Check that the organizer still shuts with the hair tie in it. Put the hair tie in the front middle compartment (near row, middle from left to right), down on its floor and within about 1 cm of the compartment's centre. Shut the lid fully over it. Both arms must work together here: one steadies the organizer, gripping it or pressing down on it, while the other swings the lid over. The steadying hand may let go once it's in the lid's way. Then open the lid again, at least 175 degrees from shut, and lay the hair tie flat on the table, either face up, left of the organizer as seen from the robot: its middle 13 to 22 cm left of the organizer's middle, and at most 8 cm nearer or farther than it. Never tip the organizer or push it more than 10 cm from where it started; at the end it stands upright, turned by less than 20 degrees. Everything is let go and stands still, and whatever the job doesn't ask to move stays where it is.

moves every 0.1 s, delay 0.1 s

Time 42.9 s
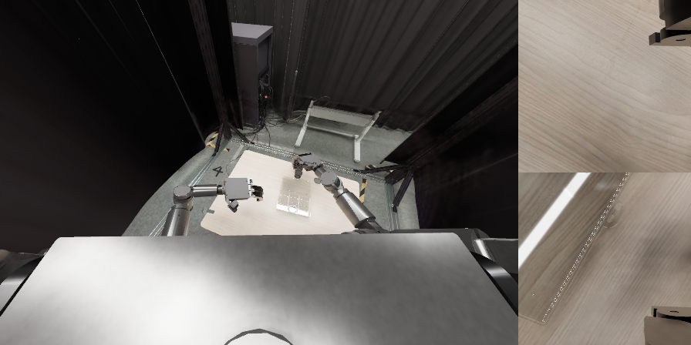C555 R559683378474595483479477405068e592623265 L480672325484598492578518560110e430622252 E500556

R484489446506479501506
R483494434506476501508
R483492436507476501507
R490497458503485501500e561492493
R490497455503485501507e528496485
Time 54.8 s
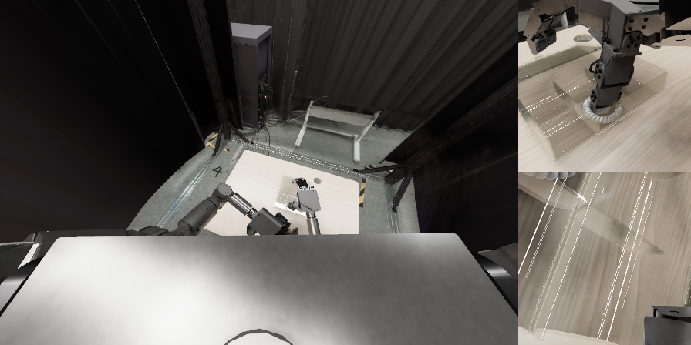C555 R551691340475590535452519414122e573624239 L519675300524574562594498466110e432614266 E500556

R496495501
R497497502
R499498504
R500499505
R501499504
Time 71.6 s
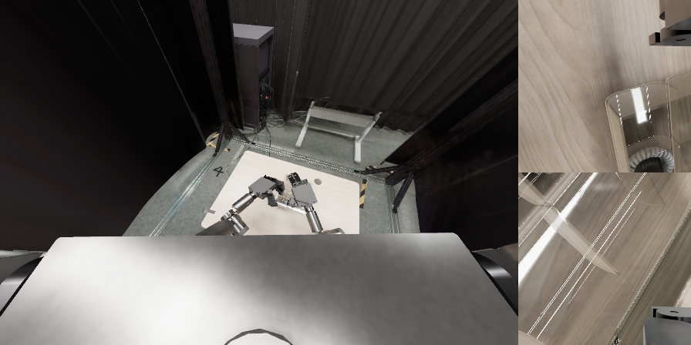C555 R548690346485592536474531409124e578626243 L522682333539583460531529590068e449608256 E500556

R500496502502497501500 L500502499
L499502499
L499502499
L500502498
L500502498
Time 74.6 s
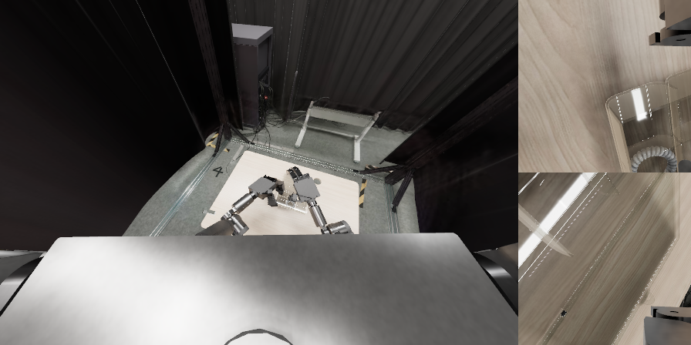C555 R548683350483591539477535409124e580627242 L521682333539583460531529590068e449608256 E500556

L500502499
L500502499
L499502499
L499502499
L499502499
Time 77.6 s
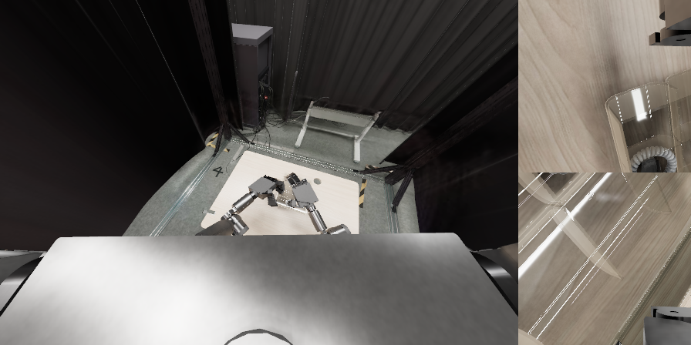C555 R548691345484593535482532407124e583627245 L522682333539583460531529590068e449608256 E500556

R503502507 L499502499
R503497506503499500500
R502493504505499500500 L500502499
R501492503505499500500 L499503499
R500492503505498500500 L499502499
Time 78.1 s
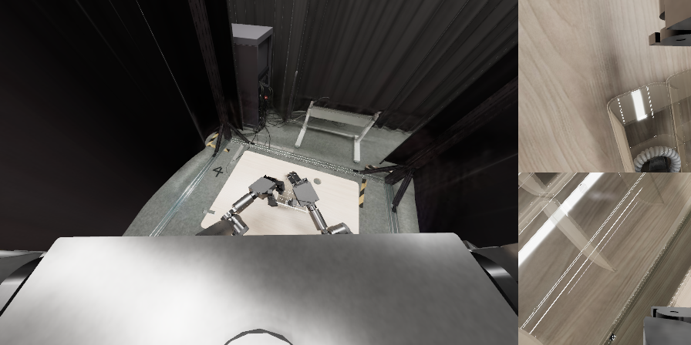C555 R548690347484591539484536408124e586627249 L522682333539583460531529590068e449608256 E500556

R501492504505499499500 L499502499
R500492503504499498500 L499502499
R499491503503500497500 L499502499
R500492503503501497500 L499502499
R500493504501500499500 L499502499
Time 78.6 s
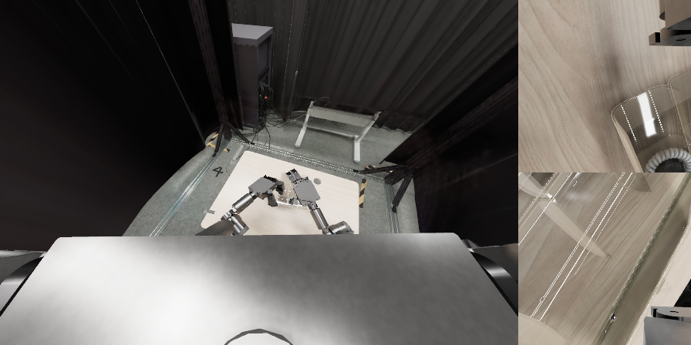C555 R550686349488588546486544411124e586627250 L522682333539583460531529590068e449608256 E500556

R500493505 L499502499
R499494507
R497496508 L500502499
R497497505
R498499501 L499501499
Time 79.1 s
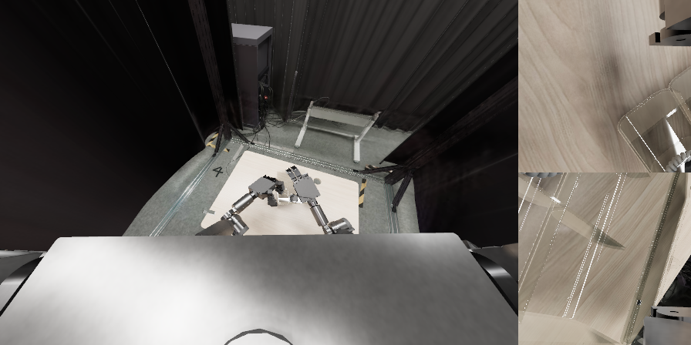C555 R550683353489588546486544411124e585627250 L521682333539583460531529591067e449608256 E500556

L499501498
L500502498
L500502499
hold
L500501498
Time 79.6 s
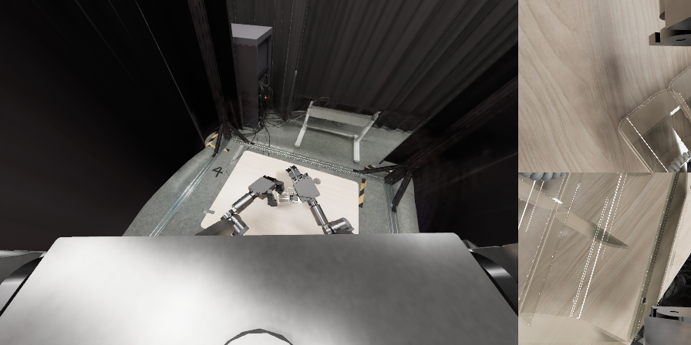C555 R550683353489588546486544411124e585627250 L521682333539583460531529591067e449608256 E500556

L500501498
L500502498
L500502499
hold
hold
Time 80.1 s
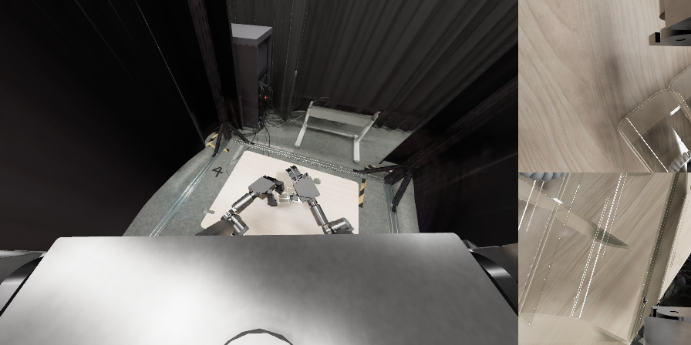C555 R550683353489588546486544411124e585627250 L521682333539583460531529591067e449608256 E500556

L500501498
R500501500 L501501498
R500503500499499500500 L502502498
R500503500498499501500 L502501499
R500505499497500501500 L502501499
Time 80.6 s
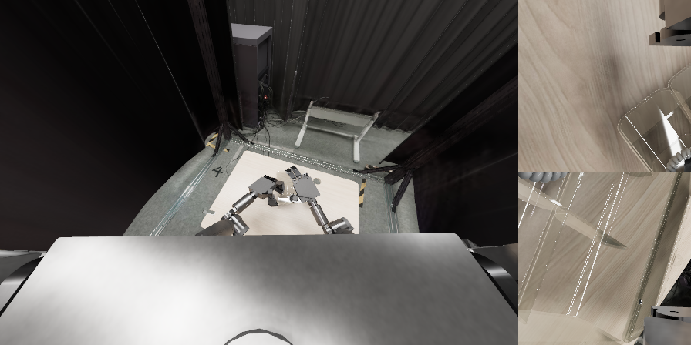C555 R550685353488589544486543411124e586627251 L522682333539583460531529591067e449608256 E500556

R500505500 L503502498
R500504500498499501500 L503502498
R499503500 L502501499
R499503499 L501502499e496503499
L500502498e495504498
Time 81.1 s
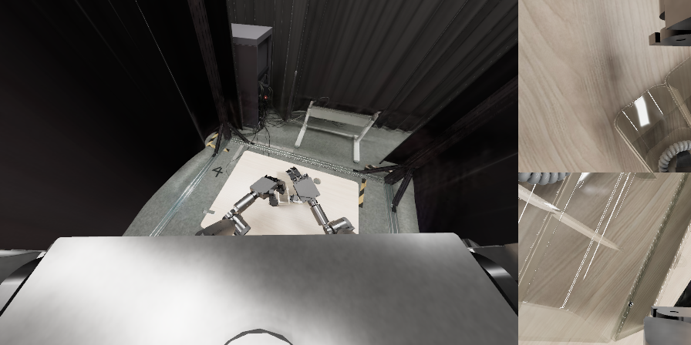C555 R550687353488590542487540410124e587627252 L523682333539583460531529591067e449607257 E500556

L499502499
L500502499
L500502498
L500502498
L500502499
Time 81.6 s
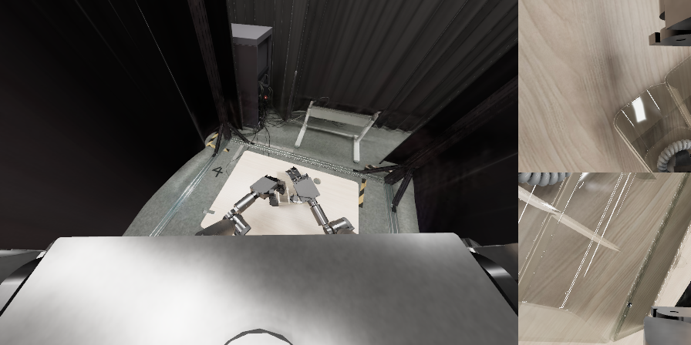C555 R550687353487590542487540410124e587627252 L523682333539583460531529591067e448608257 E500556

L499502499
L499502498
L500502498
L500502498
L499502498
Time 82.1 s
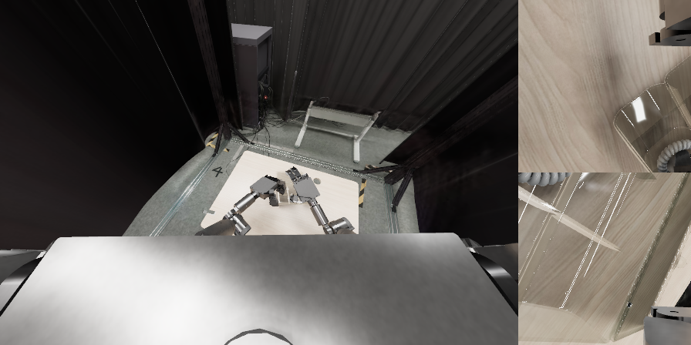C555 R550687353487590542487540410124e587627252 L523682333539583460531529591067e448608257 E500556

L500502498
L500502499
L499502499
L500502498
L500502498
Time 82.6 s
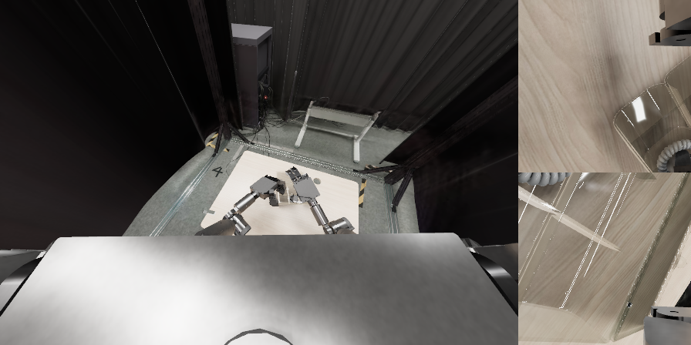C555 R550687353487590542487540410124e587627252 L523682333539583460531529591067e448608257 E500556

R500498500 L499502498
R500497501 L500502498
R499498500 L500502499
R499497500
R499498500 L499502498
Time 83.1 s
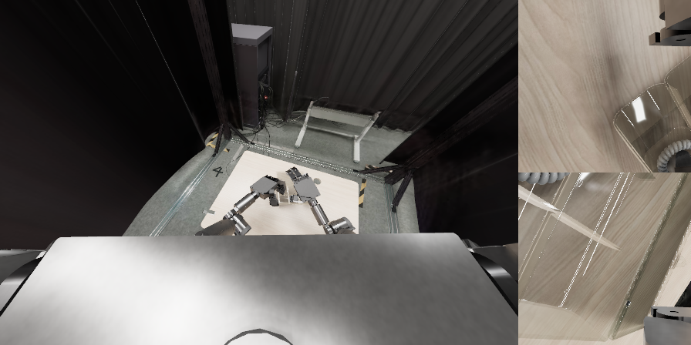C555 R551686353488590542487540409124e587627251 L523682333539583460531529591067e448608257 E500556

L499502498
L500502498
L500502499
L499502499
L499502499
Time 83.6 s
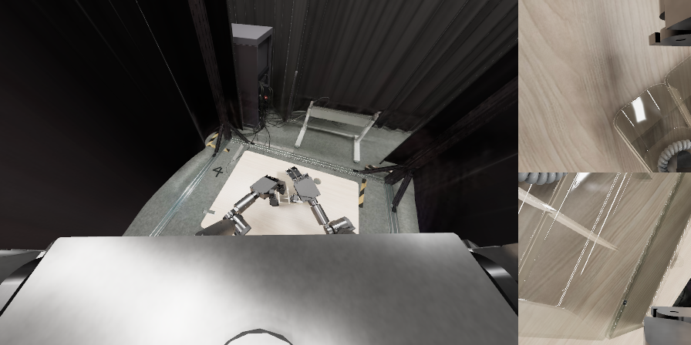C555 R551686353487590542487540409124e586627250 L523682333539583460531529591067e448608257 E500556

L500502498
L500501498
L499502499
L499502499
L500502498
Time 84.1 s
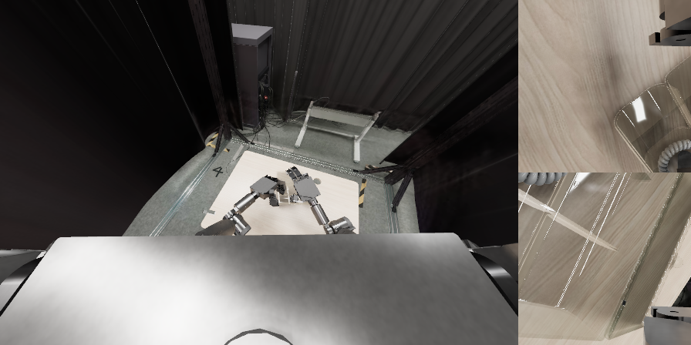C555 R550686353487590542487540409124e586627250 L523682333539583460531529591067e448608257 E500556

L500502498
L499502499
L499495499
L500487499
R501497499 L496487496503504503507
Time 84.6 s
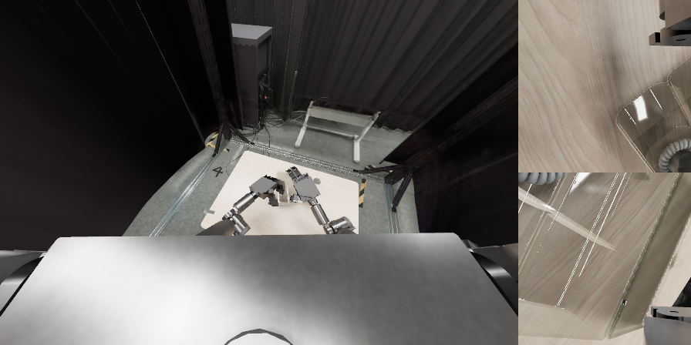C555 R550686353486590542487540409124e586627249 L523681332539582458531531590068e447610253 E500556

R501494497 L492490491505508505507
R500495491 L483496486510515509518
R500497485 L478502480514522512516e461528488
R498499483 L475503480515523513521e458526495
R495500482 L474503479516523514516
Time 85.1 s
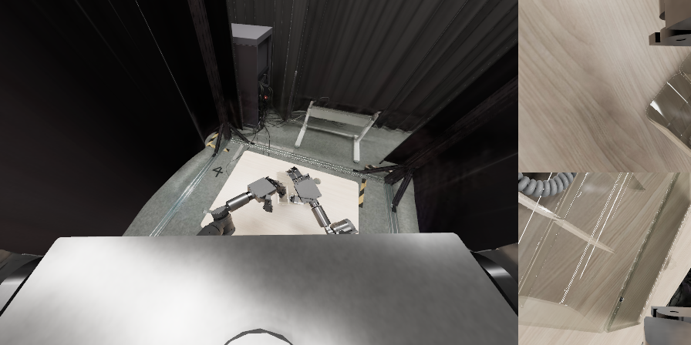C555 R549683348486589542487541410123e584628241 L514679323513593467553522582096e436619246 E500556

R493500480 L475502480515523513521
R493501479 L476501481515522512516
R493501479 L481502486511517510513
R493500480 L488501490507511506508
R493500480 L494500496504505503500
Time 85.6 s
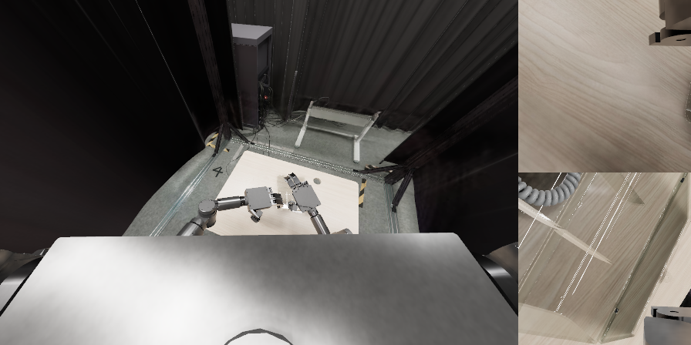C555 R545682337486590542487541410122e581627231 L504679315486598489575517564121e422625246 E500556

R494501480
R494501481
R493500481
R495500485
R497501490
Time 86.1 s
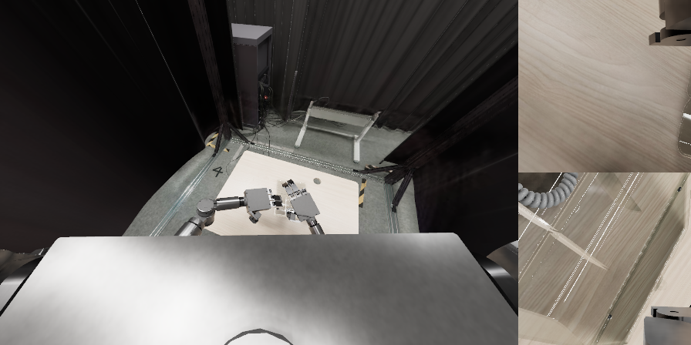C555 R542682327486589542487541410121e578626224 L504679314485598490575518563121e421625246 E500556

R499501495
hold
hold
hold
R503503503497499500500 L505505500500503501500
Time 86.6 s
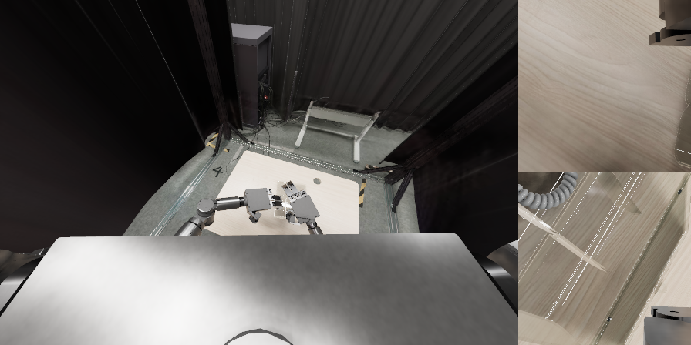C555 R542682326486589542487541410121e578626222 L504679314485598490575518563121e422625247 E500556

R504505506494498501500 L509509499501505501500
R506508507493496501500 L512514499501505501500
R507509508493495501500 L515519499500505502500
R507507508494496501500 L511515500500503501500
R507506507494497501500 L506511500
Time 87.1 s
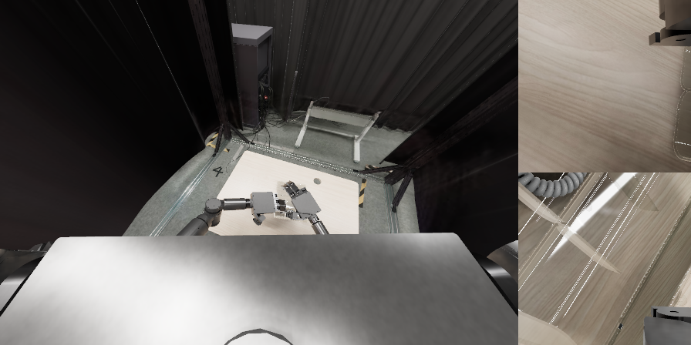C555 R544687329480594529492528404122e583627223 L510687314481598494581519556122e425622252 E500556

R504503504497499500500 L502510499
R501501501 L501508499
L501504500
hold
hold
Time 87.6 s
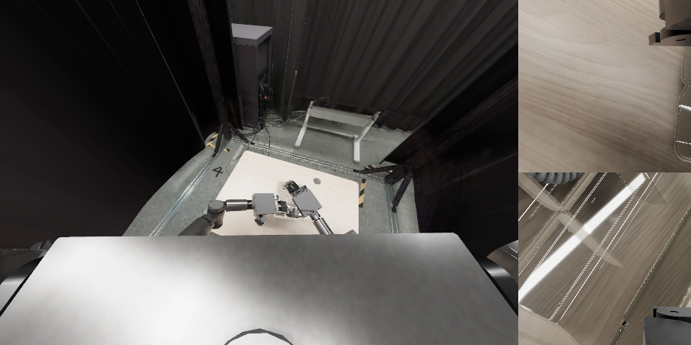C555 R545687330480594526493525404122e585628225 L511689314482598493580518556122e427621255 E500556

hold
R501503503 L500501501
R502506505 L500502501
R501507504 L500502500
R500509502 L500502500
R500508501 L500502500
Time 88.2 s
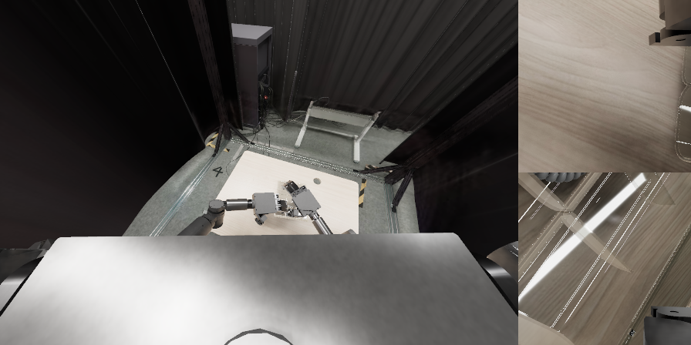C555 R545691332480594526493525403123e585628228 L511690315483598494581518557122e427621255 E500556

R500506500
R501503500
hold
hold
hold
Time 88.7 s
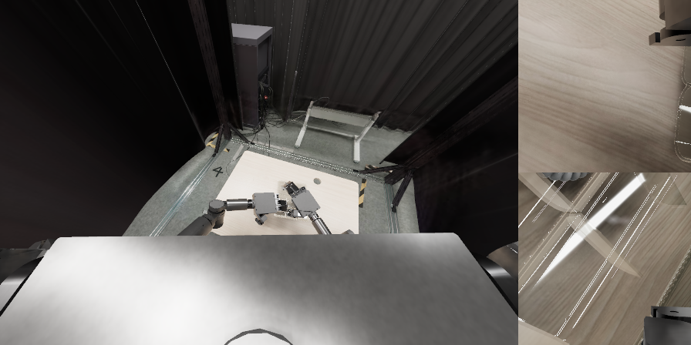C555 R545692332480594526493526404123e585628231 L511690315483598494581517557122e428621256 E500556

R501501503 L499501500
R503502506 L499502500
R503502506501501499500
R502502506
R501502504
R501501503
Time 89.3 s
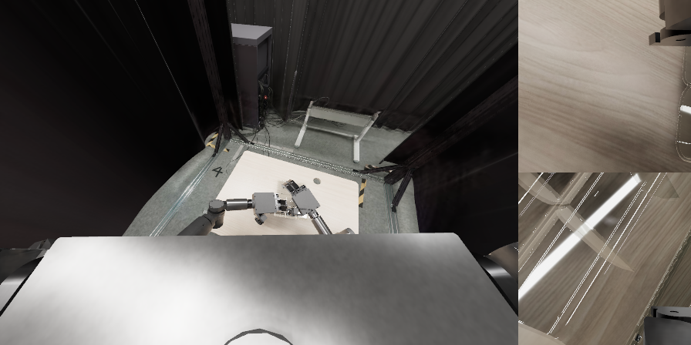C555 R545690335478593528492527404124e585629233 L511690316483598495580517557122e428621256 E500556

R500500500500500500500 L500500500 B500500500
R500500500500500500500
R501507495
R499504495
hold
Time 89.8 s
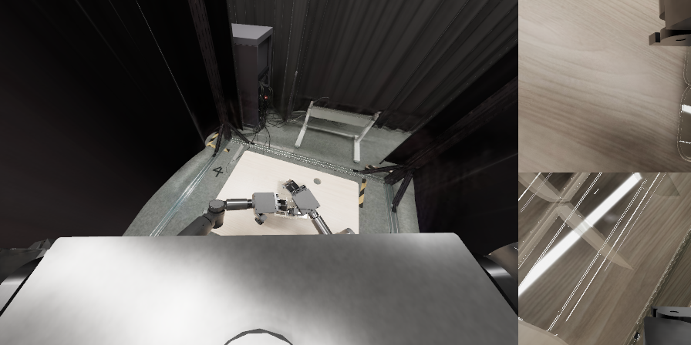C555 R545692334480594528492527404122e585629233 L511690316483598494580517557122e428620256 E500556

hold
hold
R502499501 L500501500
R504499501501501500500 L500502500
R504500501 L499502499
R502500503
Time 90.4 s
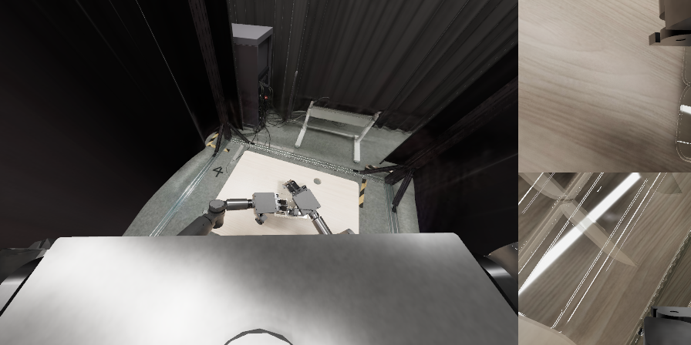C555 R546692334479594529492528404122e585628234 L511690316483598495581517557122e428620256 E500556

R502498501504501500500
R502495500507503500500
R502492501508504501500
R502491501509503501500
R498489501508499499500
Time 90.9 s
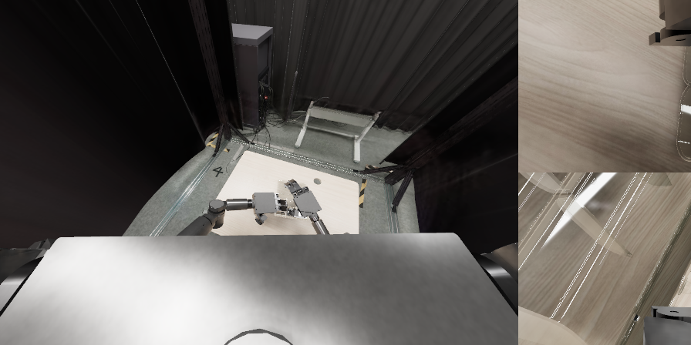C555 R547690334481590540487538409124e585628236 L511690316483598495581517557122e428620256 E500556

R494486500507495498500
R494487501506495494500
R495488502505497491500
R497494500502499495500
hold
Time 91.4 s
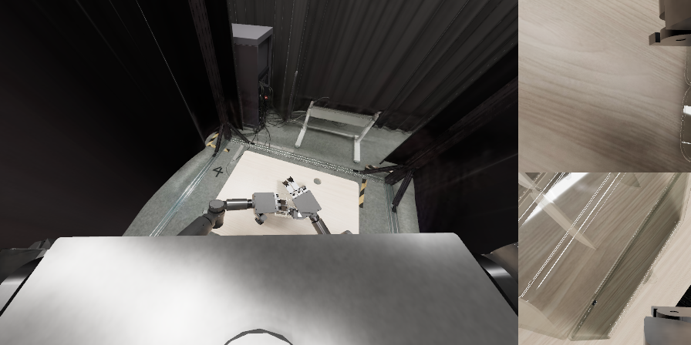C555 R545684334487587547497547412124e586629236 L511690316483598495580517557123e428620256 E500556

hold
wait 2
R499496503501497500500
R497493505502495499500
R497494507502494499500 L498492499
R496496508500493500500 L497483498
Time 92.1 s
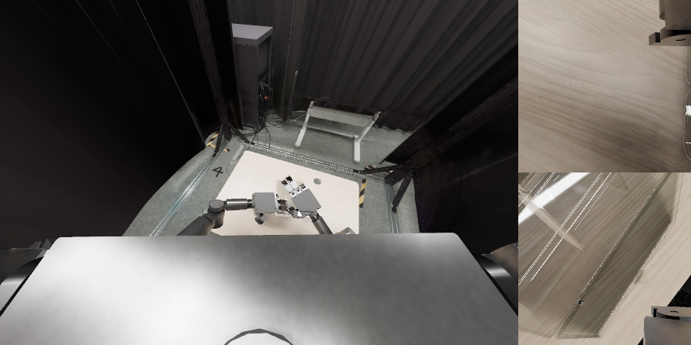C555 R544682336484586548502549413124e587629236 L510690315482598493580519557123e426621255 E500556

R497497508500495499500 L487476500
R496499505500497499500 L478471500
R494500504 L466476498500499500500
R493500504 L456483495500498500500
R492501505498500501500 L453486494501498500500
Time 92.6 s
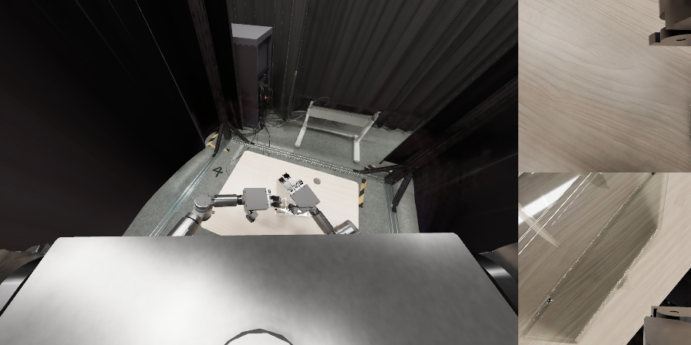C555 R541681340481586547507549413123e589629240 L496677314482598492579519558123e414626248 E500556

R491502506496500501500 L452488494501498500500
R489504507492500500500 L452487494500497499500
R488505508489500499500 L451488494500497499500e473504481
R494506506486500498500 L451488494500497500500e474502482
R500509503483500498500 L452488493499497500500
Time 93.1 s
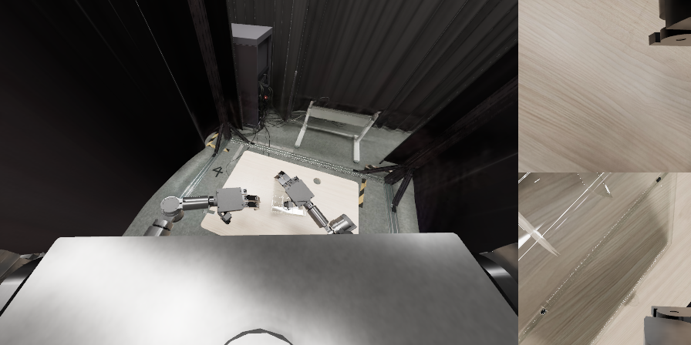C555 R535683343480593531508533406122e589629240 L469669311484598492576518563123e397629238 E500556

R502507500484500497500 L452488493500498500500
R502504498485499497500 L453488493500498499500
R504495492487494500500 L465491495500498499500
R506487486490491502500 L476494496
R509492477493482501495 L488497498
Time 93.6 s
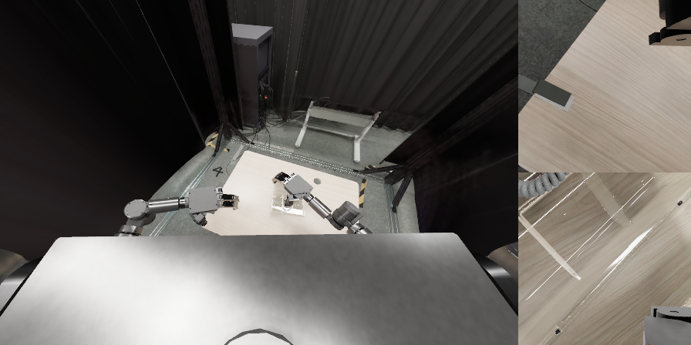C556 R536682339479598502516506401122e606630242 L448664308485599491574517566123e384629232 E500556

R510496471495474502495 L498500499
R510498474496476502495
R507498478497479502495
R505499489499489500495
R502499499500498500495
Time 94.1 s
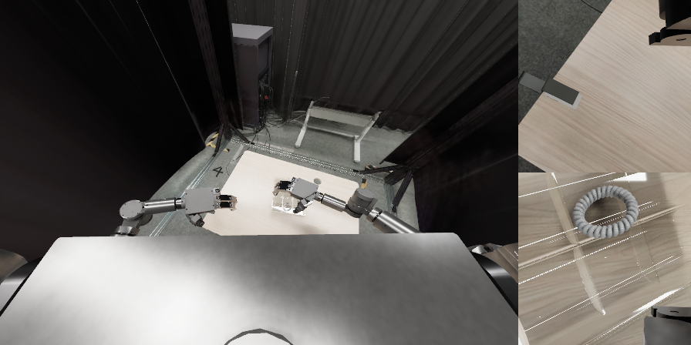C555 R540680328478597488551500414108e627624253 L448664307485598491574517565123e382628232 E500556

R500500500500500500495
R500500500500500500495
R501500500500500500495
R500500500500500500495
hold
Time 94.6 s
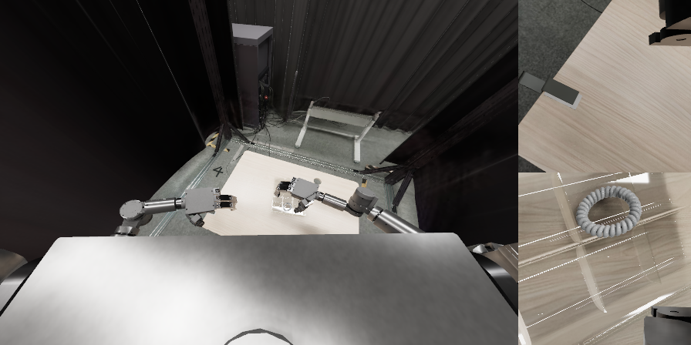C555 R540680328478597487551501414092e627624254 L448664307485598491574517565123e382628232 E500556

hold
hold
R499503501502503501495
R498506503503507501495
R495509503504510503495
R494512504505512504495
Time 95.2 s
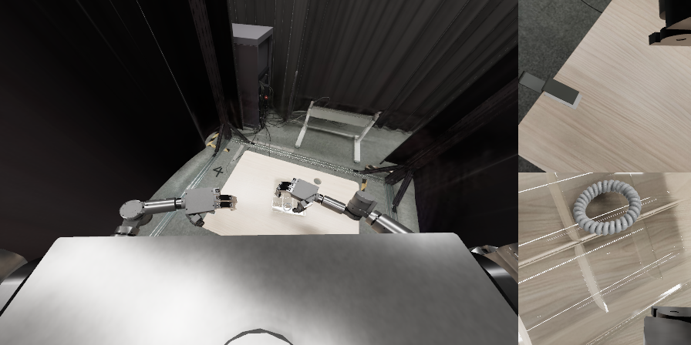C555 R539682330475597495543506410085e621626248 L448664307485598491574517565123e382628232 E500556

R492511504505513504495
R492511504506513504495
R492509503504510504495
R494506502503508504495
R497503501502504502495
